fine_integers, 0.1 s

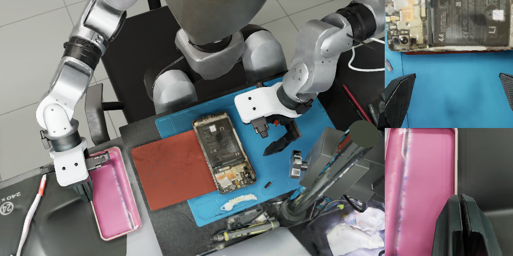R 147 -371 -2, 66 -10 -75, -15 -99 0, 2. L 199 -53 49, -8 -37 -92, -98 18 2, 82. Camera 466 -331 766, -41 22 -89, 48 88 0
14712,-37086,-174,28816,-2220,10983,180,19940,-5259,4936,18017,-21578,3401,8161

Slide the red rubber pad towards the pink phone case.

14921,-36741,-70,28831,-2247,11009,0,20040,-5518,3764,18047,-21433,3572,8220
